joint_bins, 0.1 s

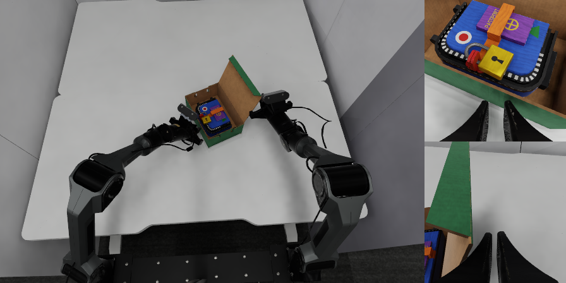R joints 5 108 -57 -19 -29 14, 514 -231 176, 91 24 -34, 25 -97 -2, 3. L joints -29 125 -82 -45 12 56, 464 6 65, 49 -47 -73, -69 -72 0, 13. Camera -21 -36 939, 44 -2 -90, -5 -100 -1

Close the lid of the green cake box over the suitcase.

128 128 128 128 128 128 4 128 128 128 128 128 128 30
